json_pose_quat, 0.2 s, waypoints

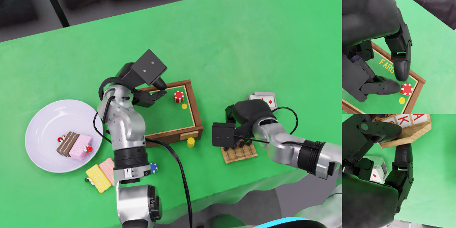R 273 -191 30, -5 9 -99, 100 7 -5, 7, tips 16 75 128, 16 90 123, -32 41 64. L 379 -29 167, -28 -70 -66, -96 24 15, 6, tips 7 -79 119, 7 -92 127, -39 -44 57. Camera 72 59 771, 38 -13 -92, -34 -94 0
{"right": {"position": [0.273, -0.191, 0.030], "rotation": [0.050, -0.681, -0.730, -0.014], "gripper": 0.007, "thumb": [0.016, 0.075, 0.128], "index": [0.016, 0.090, 0.123], "middle": [-0.032, 0.041, 0.064]}, "left": {"position": [0.379, -0.029, 0.167], "rotation": [0.365, 0.586, -0.696, 0.197], "gripper": 0.006, "thumb": [0.007, -0.079, 0.119], "index": [0.007, -0.092, 0.127], "middle": [-0.039, -0.044, 0.057]}}

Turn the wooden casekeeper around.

{"right": {"position": [0.271, -0.182, 0.030], "rotation": [0.027, -0.609, -0.792, 0.005], "gripper": 0.001, "index": [0.016, 0.091, 0.124]}, "left": {"position": [0.378, -0.029, 0.167], "rotation": [0.366, 0.586, -0.696, 0.197], "gripper": 0.003, "thumb": [0.007, -0.078, 0.119]}}
